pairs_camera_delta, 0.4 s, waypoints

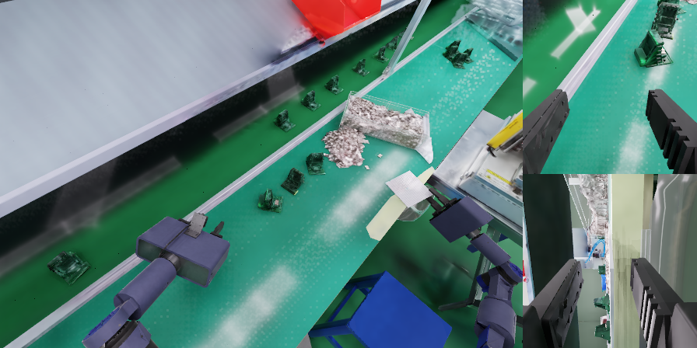R 557 67 821, -50 -72 48, -5 58 82, 26. L -117 113 573, 28 -29 92, 93 33 -17, 44. Base. Head -8 55. Camera 678, 6 -57 -82

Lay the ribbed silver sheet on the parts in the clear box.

R: position x=+0 y=-2 z=+1 rotation rx=+0.0 ry=+0.3 rz=-0.3 grip=-26 | L: position x=+0 y=-1 z=+1 rotation rx=+0.2 ry=-0.7 rz=-0.5 grip=+1 | base forward=+0 left=+0 turn_left=+0.0 | head pan=+0.0 tilt=-0.1
